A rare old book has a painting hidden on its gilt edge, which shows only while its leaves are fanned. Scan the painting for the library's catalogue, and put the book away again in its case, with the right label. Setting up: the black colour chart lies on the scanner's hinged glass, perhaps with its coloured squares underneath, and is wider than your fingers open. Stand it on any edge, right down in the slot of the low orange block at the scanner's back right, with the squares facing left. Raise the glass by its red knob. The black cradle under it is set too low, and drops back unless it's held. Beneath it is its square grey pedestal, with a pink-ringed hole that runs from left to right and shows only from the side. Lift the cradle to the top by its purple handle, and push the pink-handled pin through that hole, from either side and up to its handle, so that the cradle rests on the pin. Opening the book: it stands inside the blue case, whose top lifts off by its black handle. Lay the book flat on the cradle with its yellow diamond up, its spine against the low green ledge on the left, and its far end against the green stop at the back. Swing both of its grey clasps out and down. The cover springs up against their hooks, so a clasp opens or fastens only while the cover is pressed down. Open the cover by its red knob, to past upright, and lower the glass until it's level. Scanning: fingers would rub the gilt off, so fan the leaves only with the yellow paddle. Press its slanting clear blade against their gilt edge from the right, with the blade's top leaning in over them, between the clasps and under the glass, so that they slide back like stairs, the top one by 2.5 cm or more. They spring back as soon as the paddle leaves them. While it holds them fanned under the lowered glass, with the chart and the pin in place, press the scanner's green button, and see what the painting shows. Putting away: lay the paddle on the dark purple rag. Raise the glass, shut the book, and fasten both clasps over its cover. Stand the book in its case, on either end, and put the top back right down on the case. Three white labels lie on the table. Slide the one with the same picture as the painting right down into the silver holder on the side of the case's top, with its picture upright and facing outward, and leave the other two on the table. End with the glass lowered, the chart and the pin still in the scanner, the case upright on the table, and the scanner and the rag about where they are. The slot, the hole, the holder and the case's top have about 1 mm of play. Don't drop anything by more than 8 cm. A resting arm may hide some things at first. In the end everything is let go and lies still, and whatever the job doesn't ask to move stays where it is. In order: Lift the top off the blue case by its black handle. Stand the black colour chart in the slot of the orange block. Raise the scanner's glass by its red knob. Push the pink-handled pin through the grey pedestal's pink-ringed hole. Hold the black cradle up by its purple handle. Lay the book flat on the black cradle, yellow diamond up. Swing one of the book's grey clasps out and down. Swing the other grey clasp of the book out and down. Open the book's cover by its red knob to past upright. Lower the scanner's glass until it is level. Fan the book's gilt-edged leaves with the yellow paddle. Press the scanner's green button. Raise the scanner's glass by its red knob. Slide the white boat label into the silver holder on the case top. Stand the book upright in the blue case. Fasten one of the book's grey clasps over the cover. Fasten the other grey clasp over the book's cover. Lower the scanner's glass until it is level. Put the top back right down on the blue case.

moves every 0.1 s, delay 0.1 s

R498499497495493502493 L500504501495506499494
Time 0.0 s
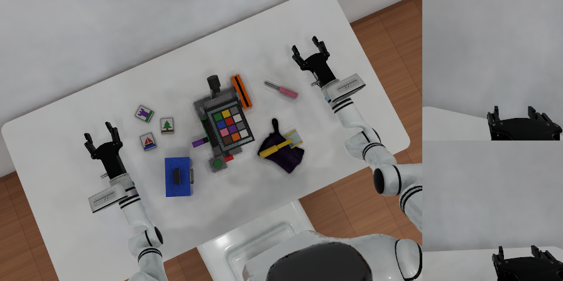C583 R573745353455512589589500545062e608690251 L426737286455504589587480545062e475688188

R495497494491487503493 L500508503489513499494
R502494495490486499487e534502482 L493506496486514499491
R503493493490486498491 L492502493486513499493
R503491493489487497486 L498496490485512499490
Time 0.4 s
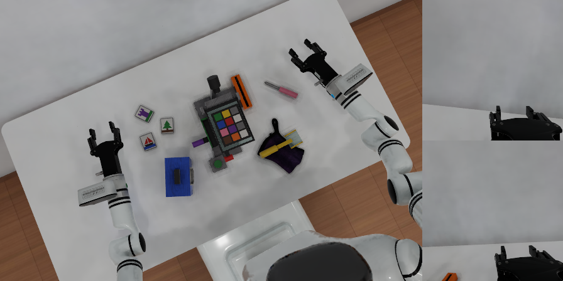C583 R569744349438522576579512560051e617690247 L428740288472518594593482531053e462682179

R501490493489486495490 L499493488484511499493
R499487493489487493484 L503489485483510498490
R498485493489488492489 L504487483482509499493
R495482491490488490484 L510484481482508498491
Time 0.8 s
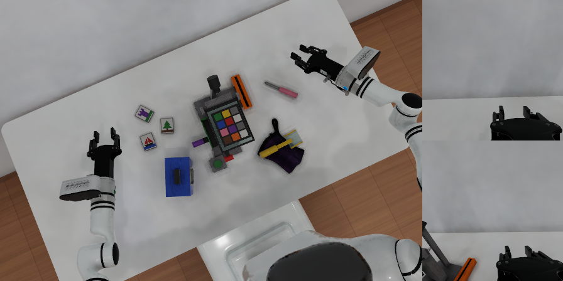C583 R566742344427539556567523571033e630683251 L432737284489541591597484519041e447667170

R494483491489489488489 L513484479482508498494
R491480491491491487483 L519485478483507498500
R489479490492492487488 L519485478483506500500
R493484495497494491494 L515494482488504500500
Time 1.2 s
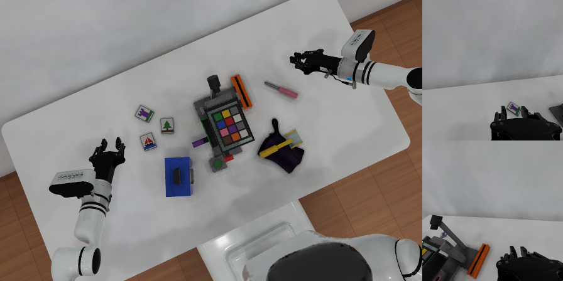C583 R562737337428559536561528574013e640668261 L440731277500562578598484512034e439652165

R491484496498496491491 L516498481488504501500
R487488487493498488492 L523493481486504501500
R485482490496496490500 L523491485489505501500
R484481493498498490500 L522495485489504502500
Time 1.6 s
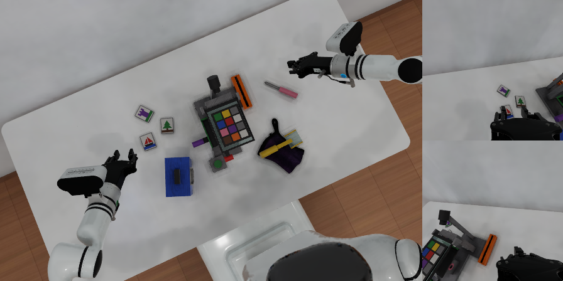C583 R558733332436572527562527574000e640654270 L449729269505576565598485510034e437646166

R482488485495500488500 L526497482487503502500
R476483486497498489500 L529496484488505503500
R474483486499500490500 L528499484488503504500
R474487482499502489500 L530501484488503504500
